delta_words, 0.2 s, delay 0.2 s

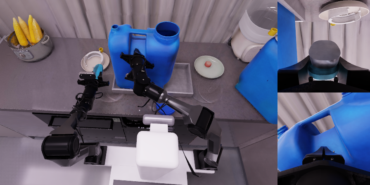R -17 540 558, -11 15 98, 87 49 2, 0. L -242 697 548, 4 23 97, -100 -2 5, 40. Camera 857, -1 85 52, 100 1 0

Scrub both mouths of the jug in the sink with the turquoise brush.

R right 4 up 24 near 3 tipaway 2 tipleft 1 L right 12 down 55 near 10 tipnear 2 cw 4 tipright 1 close 40
